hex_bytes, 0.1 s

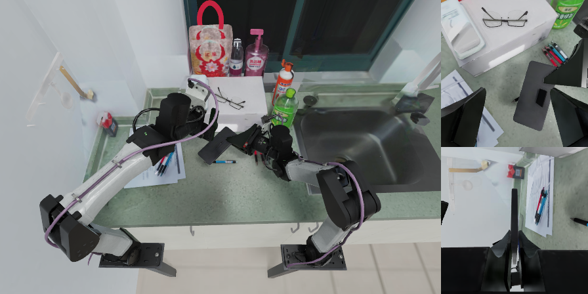R 36 741 485, -79 17 59, 25 97 6, 7. L -55 620 481, 45 43 79, 87 0 -49, 85. Camera 920, 0 85 52, 100 0 0

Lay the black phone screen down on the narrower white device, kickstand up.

80B7FE7ED8157EE852FFF7C58678297B881D824004
